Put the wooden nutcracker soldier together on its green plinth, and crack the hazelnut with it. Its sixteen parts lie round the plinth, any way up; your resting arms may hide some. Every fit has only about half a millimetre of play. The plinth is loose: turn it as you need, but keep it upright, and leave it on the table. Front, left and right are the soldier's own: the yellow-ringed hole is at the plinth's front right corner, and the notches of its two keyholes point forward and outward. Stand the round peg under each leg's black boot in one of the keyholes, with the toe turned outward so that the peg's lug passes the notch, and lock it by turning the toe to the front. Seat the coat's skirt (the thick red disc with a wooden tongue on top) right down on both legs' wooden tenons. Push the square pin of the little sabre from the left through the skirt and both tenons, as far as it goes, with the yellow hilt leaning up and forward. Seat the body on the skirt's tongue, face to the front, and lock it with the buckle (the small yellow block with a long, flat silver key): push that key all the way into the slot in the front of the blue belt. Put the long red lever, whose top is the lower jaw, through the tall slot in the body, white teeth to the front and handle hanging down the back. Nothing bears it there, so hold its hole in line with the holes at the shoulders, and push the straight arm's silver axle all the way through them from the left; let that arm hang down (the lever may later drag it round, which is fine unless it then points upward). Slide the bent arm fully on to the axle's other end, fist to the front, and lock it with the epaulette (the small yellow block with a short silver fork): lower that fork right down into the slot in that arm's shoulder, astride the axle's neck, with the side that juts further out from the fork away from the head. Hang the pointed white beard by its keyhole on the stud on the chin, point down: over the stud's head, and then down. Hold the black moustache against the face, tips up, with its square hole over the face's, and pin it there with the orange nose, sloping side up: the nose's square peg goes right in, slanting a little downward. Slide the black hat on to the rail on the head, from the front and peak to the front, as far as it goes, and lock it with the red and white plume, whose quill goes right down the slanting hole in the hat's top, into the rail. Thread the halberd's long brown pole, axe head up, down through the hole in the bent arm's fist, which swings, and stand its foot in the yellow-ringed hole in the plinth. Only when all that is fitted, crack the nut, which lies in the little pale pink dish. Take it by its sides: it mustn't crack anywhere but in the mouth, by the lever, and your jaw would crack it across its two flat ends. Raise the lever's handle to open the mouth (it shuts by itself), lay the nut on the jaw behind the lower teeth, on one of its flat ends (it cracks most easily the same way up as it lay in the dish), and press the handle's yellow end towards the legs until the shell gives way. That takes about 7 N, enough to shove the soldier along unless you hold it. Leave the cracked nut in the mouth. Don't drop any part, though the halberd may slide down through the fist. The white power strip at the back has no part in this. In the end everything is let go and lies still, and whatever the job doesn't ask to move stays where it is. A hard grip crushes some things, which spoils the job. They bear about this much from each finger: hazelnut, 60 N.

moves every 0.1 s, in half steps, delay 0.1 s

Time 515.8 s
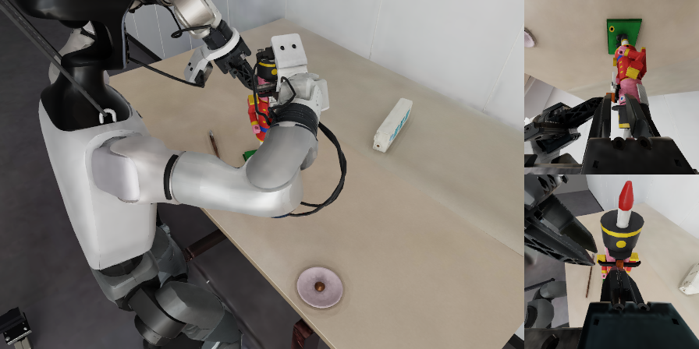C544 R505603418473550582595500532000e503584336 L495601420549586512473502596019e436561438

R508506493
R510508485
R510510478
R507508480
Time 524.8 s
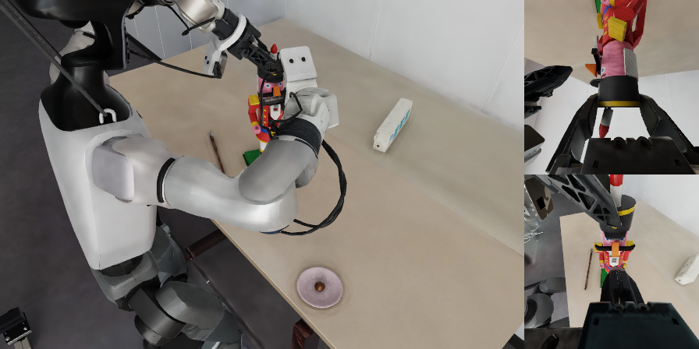C544 R509606411475550583595499530000e501584331 L504595430568571518474501596054e434565442

L500500500500500500515
L500500500500500500515
L501496502499500498511
L501490502
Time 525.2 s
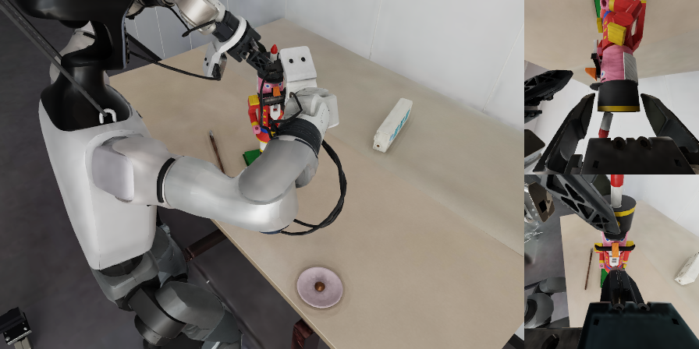C544 R509606411474550583595499530000e501584331 L504596430567572517474501597068e434565442

L501490502
L501492502
L502492499
L496488498
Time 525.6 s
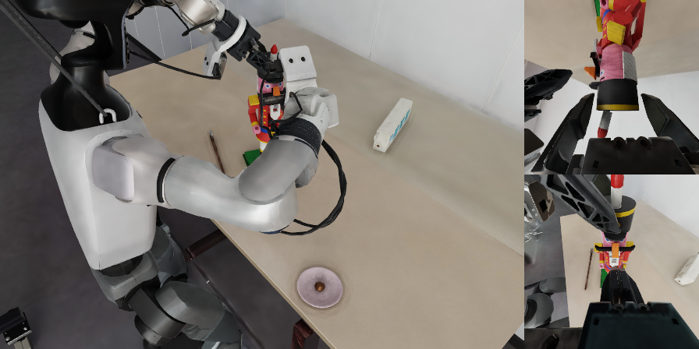C544 R509606411474550583595499530000e501584331 L504596430567572517474501597068e433565442

L488482495
L470470492
L455460487
L457464486
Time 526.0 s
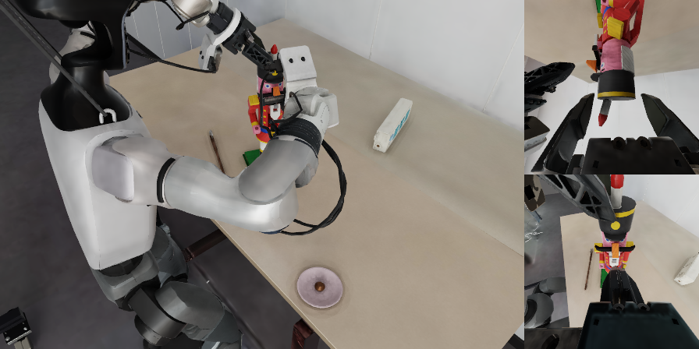C544 R509606411474550583595499530000e501584331 L501591430569570518474502596068e431564442

L463474484
L479492492
L490500494
L497506499
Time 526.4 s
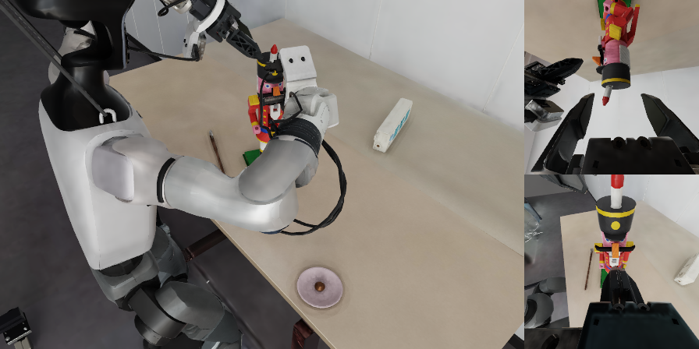C544 R509606411474550583595499530000e501584331 L496585428569570517474502597068e427561441

L497506499
L497504499
L498504501
hold
hold
